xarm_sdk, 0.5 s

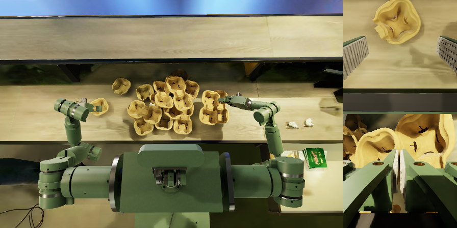R 477 -291 102, 44 51 -74, -18 -76 -63, 2. L 400 434 161, 32 0 -95, -1 -100 0, 85. Camera -40 -5 1270, 35 0 -94, 0 -100 -1
right.set_servo_cartesian([477.0, -291.2, 102.1, -139.6, -13.8, -25.0])
right.set_gripper_position(20)
left.set_servo_cartesian([399.6, 433.5, 161.1, -180.0, -18.5, -0.3])
left.set_gripper_position(850)

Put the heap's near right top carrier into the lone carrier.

right.set_servo_cartesian([514.5, -350.7, 115.2, -144.7, -17.9, -13.1])
right.set_gripper_position(7)
